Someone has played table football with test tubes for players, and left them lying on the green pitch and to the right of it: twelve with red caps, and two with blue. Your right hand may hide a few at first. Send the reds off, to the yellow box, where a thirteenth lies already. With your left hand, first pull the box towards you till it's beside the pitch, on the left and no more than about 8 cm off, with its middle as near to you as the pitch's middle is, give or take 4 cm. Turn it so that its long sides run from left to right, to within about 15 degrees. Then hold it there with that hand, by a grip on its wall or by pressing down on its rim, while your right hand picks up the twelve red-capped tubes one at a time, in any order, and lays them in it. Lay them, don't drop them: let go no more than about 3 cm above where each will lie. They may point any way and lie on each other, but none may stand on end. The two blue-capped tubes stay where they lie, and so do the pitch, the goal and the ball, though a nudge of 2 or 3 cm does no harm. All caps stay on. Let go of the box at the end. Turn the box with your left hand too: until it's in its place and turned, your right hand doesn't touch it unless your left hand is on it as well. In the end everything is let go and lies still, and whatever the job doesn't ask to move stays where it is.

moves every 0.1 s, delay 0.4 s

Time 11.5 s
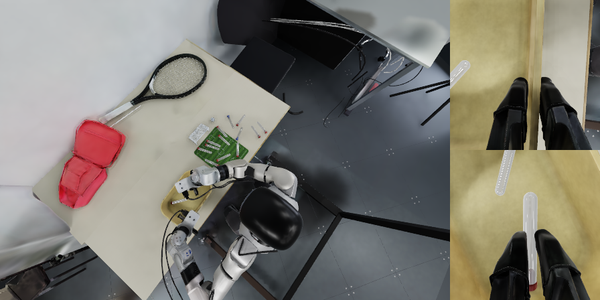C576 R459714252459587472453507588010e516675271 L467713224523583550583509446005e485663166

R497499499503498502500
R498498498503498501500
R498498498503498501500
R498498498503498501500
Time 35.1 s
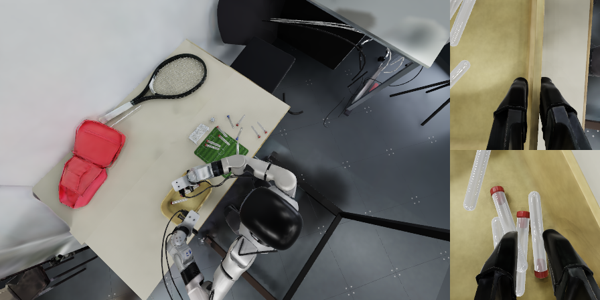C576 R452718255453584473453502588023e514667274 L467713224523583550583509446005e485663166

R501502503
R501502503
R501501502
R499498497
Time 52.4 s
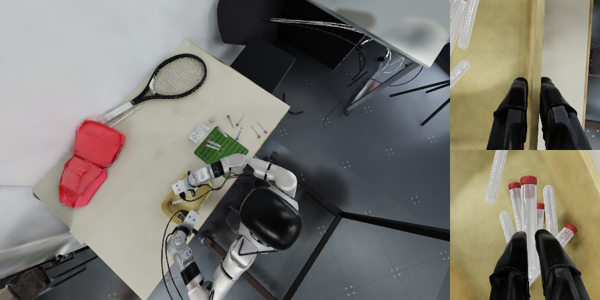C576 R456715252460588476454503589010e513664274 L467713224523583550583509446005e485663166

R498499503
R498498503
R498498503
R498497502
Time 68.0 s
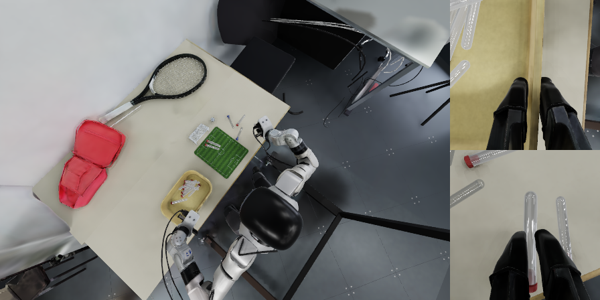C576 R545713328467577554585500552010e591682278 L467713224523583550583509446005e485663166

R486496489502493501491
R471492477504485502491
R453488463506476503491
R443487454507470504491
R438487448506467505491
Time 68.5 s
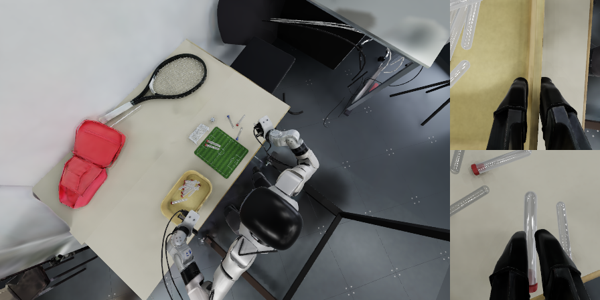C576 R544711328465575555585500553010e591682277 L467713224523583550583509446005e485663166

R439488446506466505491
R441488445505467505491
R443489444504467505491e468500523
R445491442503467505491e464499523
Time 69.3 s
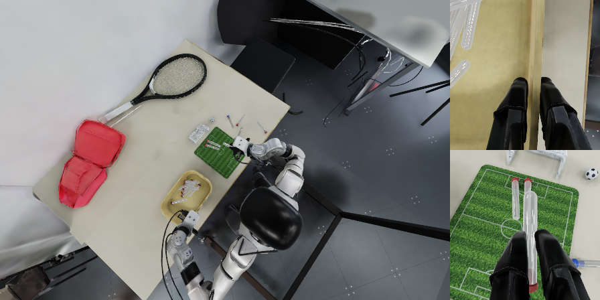C576 R507700301426560531536496593010e579685286 L467713224523583550583509446005e485663166

R457506440499459499491
R459509442499459497491
R461512442500459496491
R465525449503462492491
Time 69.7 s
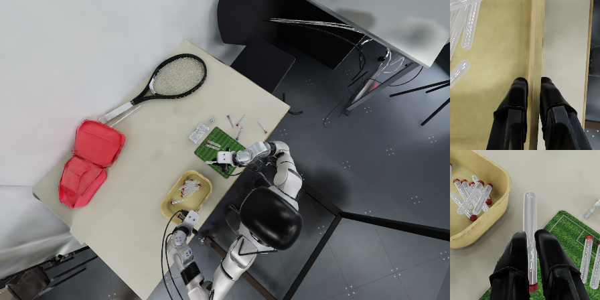C576 R484695278415552491487497599010e560684293 L467713224523583550583509446005e485663166

R469536455507465490491
R478548471512474488491
R484552483516480488491
R491544495515489491491
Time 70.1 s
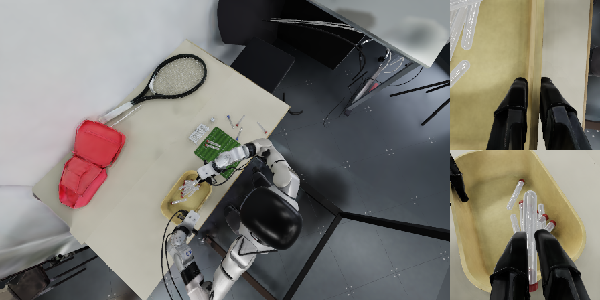C576 R469696257431552449440499580010e540679293 L467713224523583550583509446005e485663166

R493533499513493494491
R496518503508497497514
R496510503505499499514
R498504504503500500510
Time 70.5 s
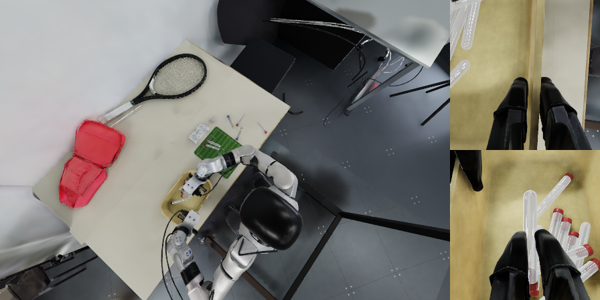C576 R461711245459566438418503558010e524674285 L467713224523583550583509446005e485663166

R498498498
R498496497
R498496497
R498497497
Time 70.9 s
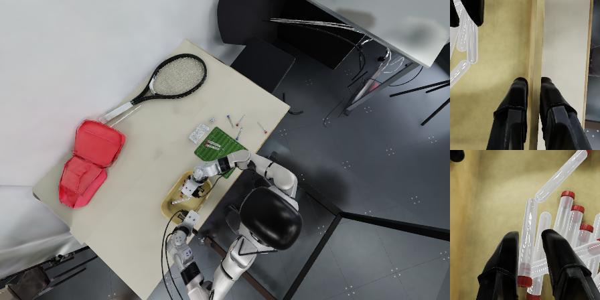C576 R461719245464573442417503555022e520674280 L467713224523583550583509446005e485663166

R498497497
R497497498
R498497499
hold
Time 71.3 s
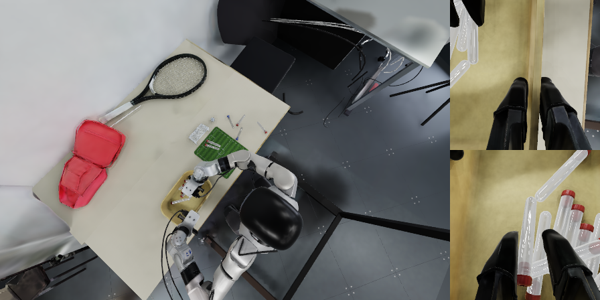C576 R461719245464573442416503555022e520674280 L467713224523583550583509446005e485663166

hold
hold
R503481506495507504500
R507463511490515508500
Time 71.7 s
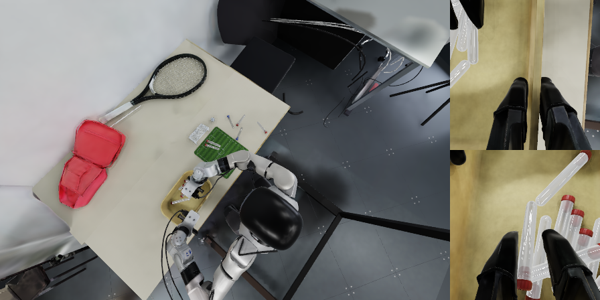C576 R460718245464573442416502554022e520674280 L467713224523583550583509446005e485663166

R521451523487522509500
R531448532487526510500
R540462545493526506509
R544474550498524502509
R546485556501525499509
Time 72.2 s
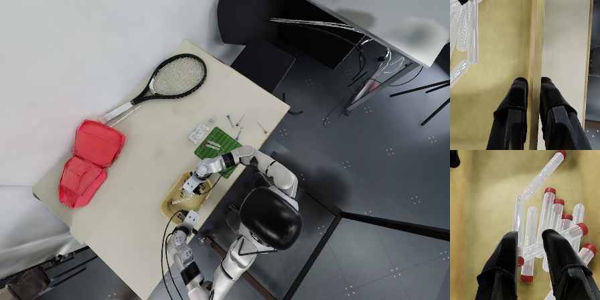C576 R462712250453569444423500564022e526675286 L467713224523583550583509446005e485663166

R547490557501526497505
R549493555501528496506
R549494554501529496500e552498495
R549497551501529495500e549496491
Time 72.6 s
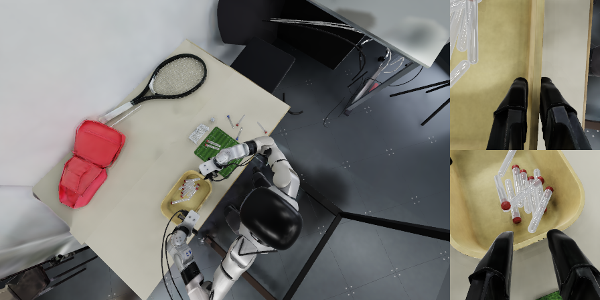C576 R477703268434564461449501586031e547677296 L467713224523583550583509446005e485663166

R548498551502529495500
R548501548501528493500
R548503544500527493500
R548505543499527492500
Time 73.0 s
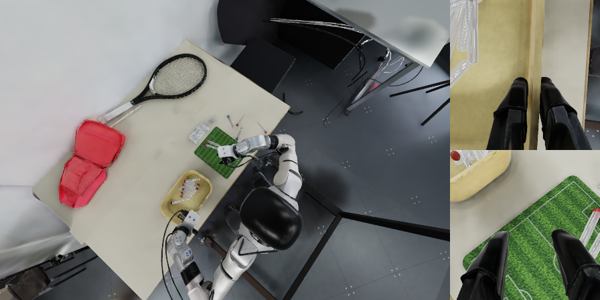C576 R496703288429569486483502598037e567676297 L467713224523583550583509446005e485663166

R550507543499528492500e529486487
R551508541498529492500e525485487
R551507540497530492500
R550506539496531494500
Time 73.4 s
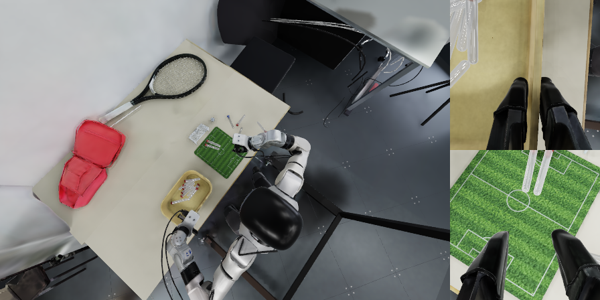C576 R513705303436576510517501599037e581674292 L467713224523583550583509446005e485663166

R554509537495532492500
R554511534494532493500
R553511532493531493500e507489498
R543509525493524495500e505488500
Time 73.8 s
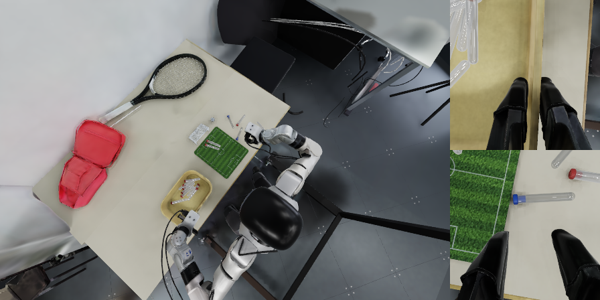C576 R532709317451583528550501587037e589670287 L467713224523583550583509446005e485663166

R533506520495518496500
R518503511497510498500
R510502504498504499500
R506501501
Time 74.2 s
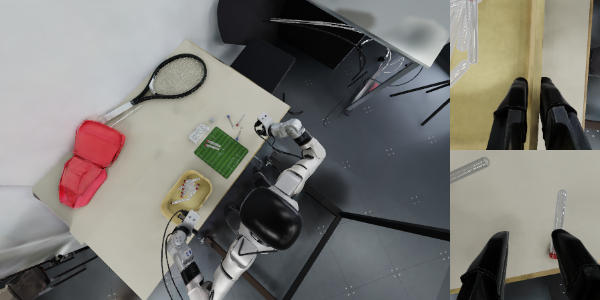C576 R549712328470588536577500563038e592669286 L467713224523583550583509446005e485663166

R505500501
R507500501
R506500501
R504500501
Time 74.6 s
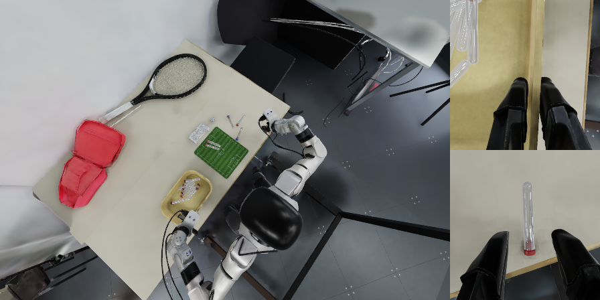C576 R554713332475590536584501554038e592667286 L467713224523583550583509446005e485663166

R502499501
hold
hold
hold
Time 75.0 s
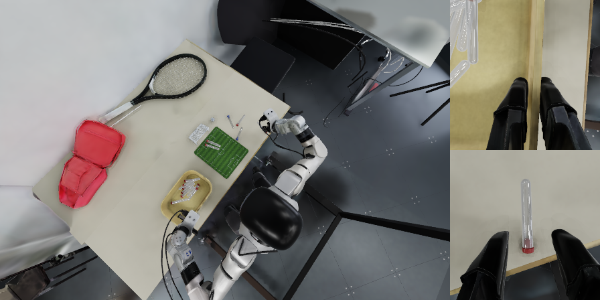C576 R555714332476590536584501554038e592667286 L467713224523583550583509446005e485663166

hold
R496509504500498500492
R491517509500496500492
R492524510500497499495
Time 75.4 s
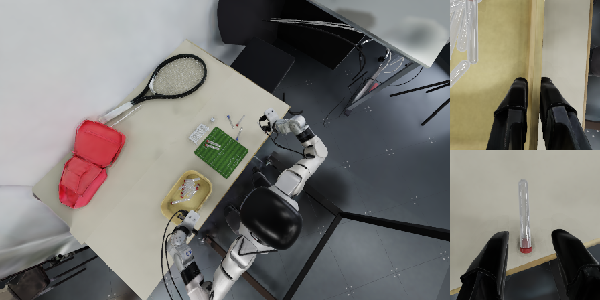C576 R556713332476590536584501554038e592667286 L467713224523583550583509446005e485663166

R497526506
R500521503
R500516500
R500509500500500499491
R500505499500500500491
